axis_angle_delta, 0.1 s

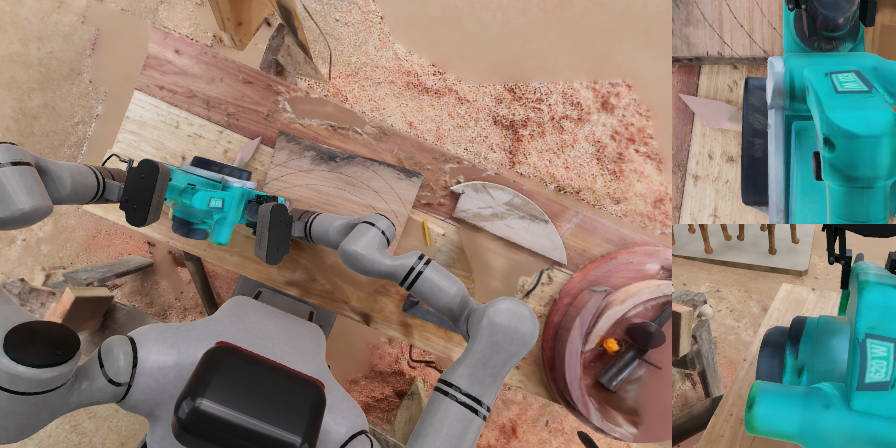R 210 132 126, -20 67 -72, 96 29 0, 44. L 192 311 175, 1 -8 -100, -99 -11 0, 34. Camera 322 -4 920, -8 -4 -100, 39 -92 0

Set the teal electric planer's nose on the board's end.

right position: -0.1 -1.1 -0.2; rotation: -0.84 0.46 0.29 0.8; gripper: 0.0
left position: 0.0 -1.1 0.0; rotation: -0.83 0.17 -0.53 0.6; gripper: 0.0
